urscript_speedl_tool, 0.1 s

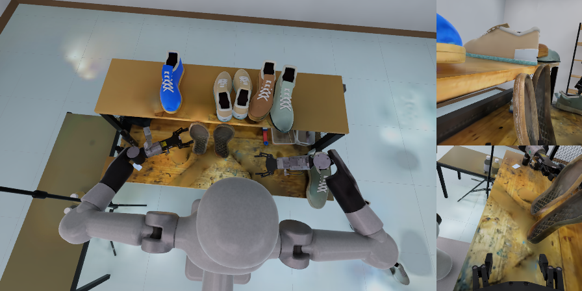R 192 879 228, -86 50 8, -4 -22 97, 69. L -132 916 381, 91 1 40, 40 -15 -90, 68. Camera 1067, 1 94 34, 100 -2 0

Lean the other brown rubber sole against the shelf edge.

speedl(in_tool([0.000, 0.000, 0.000, 0.00, 0.00, 0.00]), a=5) # right
rq_move(0) # right
speedl(in_tool([0.017, 0.049, -0.086, 0.39, 0.10, 0.03]), a=5) # left
rq_move(1) # left
